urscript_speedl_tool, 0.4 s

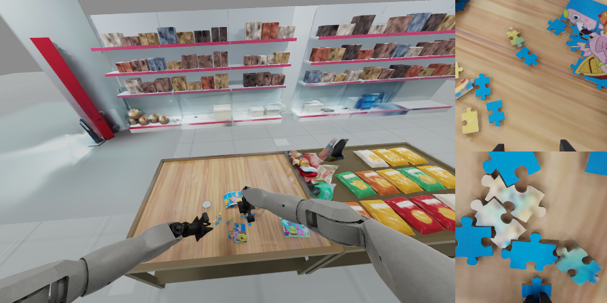R 82 911 452, -4 100 -2, -98 -4 -19, 4. L -133 836 333, 68 64 35, 46 -1 -89, 29. Base. Camera 926, -2 64 77, 100 4 0

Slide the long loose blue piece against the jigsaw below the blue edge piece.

speedl(in_tool([-0.011, -0.038, -0.001, 0.06, -0.01, 0.02]), a=5) # right
rq_move(243) # right
speedl(in_tool([0.000, 0.000, 0.000, 0.00, 0.00, 0.00]), a=5) # left
rq_move(170) # left
set_base([0.000, 0.000, 0.000])
